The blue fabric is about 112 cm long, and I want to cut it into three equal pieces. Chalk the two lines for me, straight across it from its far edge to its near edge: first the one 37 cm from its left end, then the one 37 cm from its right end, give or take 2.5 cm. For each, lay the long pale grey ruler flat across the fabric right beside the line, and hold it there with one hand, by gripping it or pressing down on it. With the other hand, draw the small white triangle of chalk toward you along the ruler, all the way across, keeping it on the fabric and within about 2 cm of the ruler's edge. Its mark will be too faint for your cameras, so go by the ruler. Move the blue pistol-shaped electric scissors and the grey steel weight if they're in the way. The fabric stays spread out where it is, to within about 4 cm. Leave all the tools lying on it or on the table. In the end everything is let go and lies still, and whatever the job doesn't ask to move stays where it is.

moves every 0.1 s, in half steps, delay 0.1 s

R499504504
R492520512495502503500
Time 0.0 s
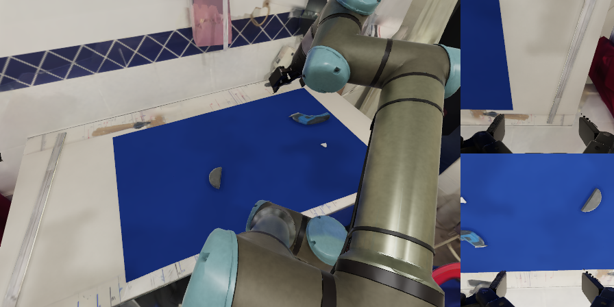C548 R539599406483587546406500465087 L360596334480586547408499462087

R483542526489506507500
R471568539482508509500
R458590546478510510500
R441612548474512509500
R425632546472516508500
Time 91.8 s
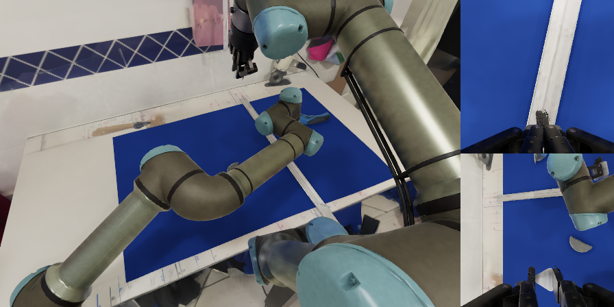C548 R503585406489591540534541416023 L560699423514599495417509444000

L500494506499494496500
L500494506499494497500
L498498506499496497500
L498498506499496496500
L498504506499494496500
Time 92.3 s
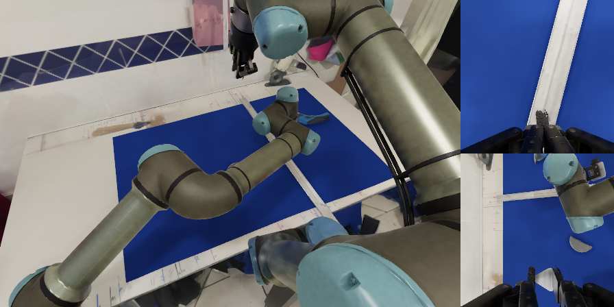C548 R503585406489591540534541416023 L560699424517598495420510441000

L499500504499494496500
L501494504499496497500
L499494504499496497500
L500496506499494497500
L498502506497494497500
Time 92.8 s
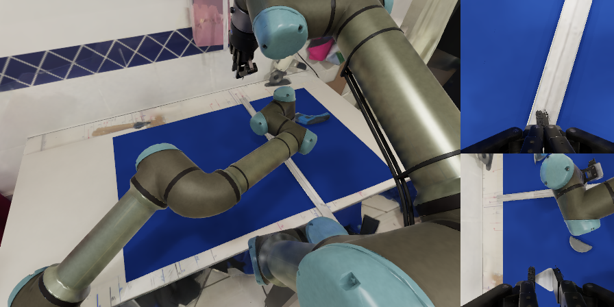C548 R503585406489591540534541416023 L559699425519598494423512438000

L498498506497496495500
L499502504499496496500
L499504504499494497500
L500494506499494497500
L500494506499494496500
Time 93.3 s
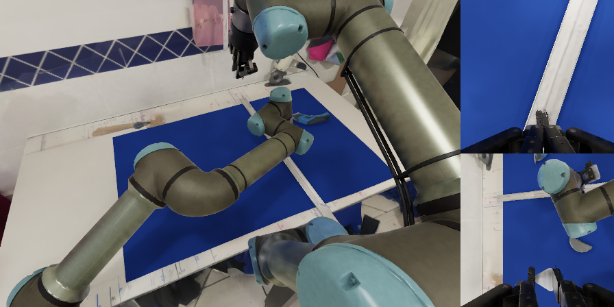C548 R503585406489591540534541416023 L559699426522597494426513434000

L497504503499496497500
L499502504499496497500
L500494506499496496500
L499500504497494495500
L497502503497494497500
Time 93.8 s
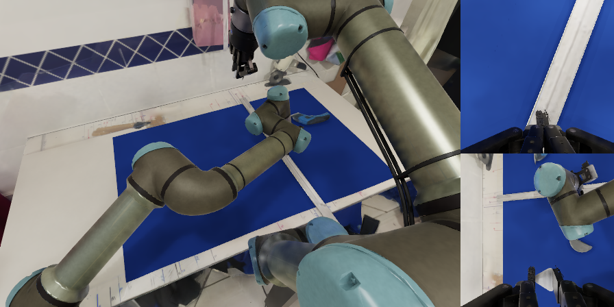C548 R503585406489591540534541416023 L559699427525597494429514431000

L498494506
L500496506499496497500
L499502504499496496500
L498504506499494496500
L496502505499494497500
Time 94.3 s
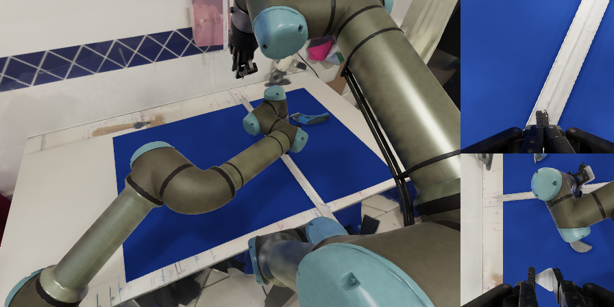C548 R503585406489591540534541416023 L558699428528596493432515429000

L500494506499494496500
L500494506499494496500
L501496504499496496500
L500494506499496497500
L500496506499496496500
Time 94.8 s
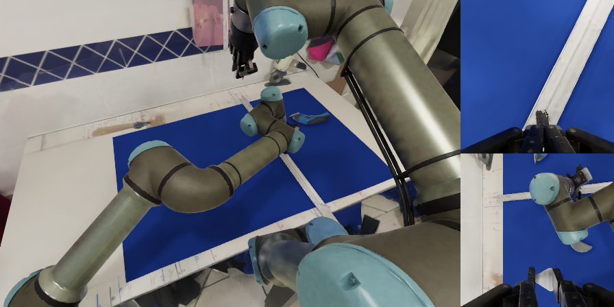C548 R503585406489591540534541416023 L558699429530595494435516426000

L498498506499494497500
L499502504499494497500
L499496504499494497500
L500496506499496496500
L498496506497496495500
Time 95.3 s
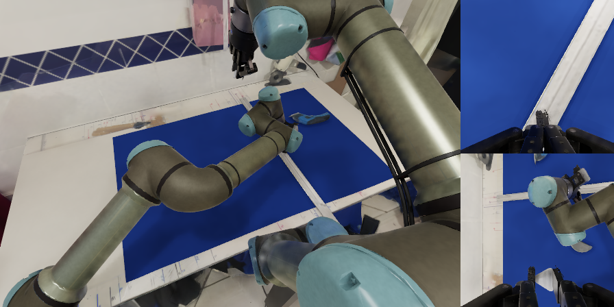C548 R503585406489591540534541416023 L557700430533594494439516423000

L500494506499496496500
L498498506499494496500
L499500504499494497500
L498496506499494497500
L500494506499496497500
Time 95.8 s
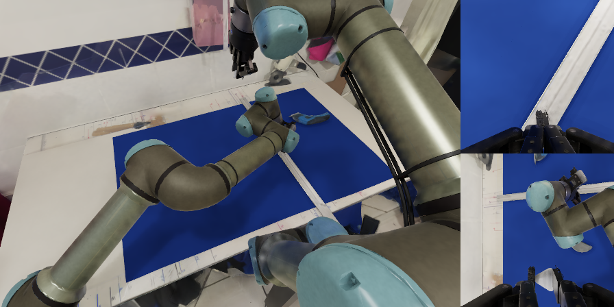C548 R503585406489591540534541416023 L557700431536593494442517420000

L500498506499496496500
L499498504497496495500
L499502504499494497500
L499498504499494497500
L498500506499494497500
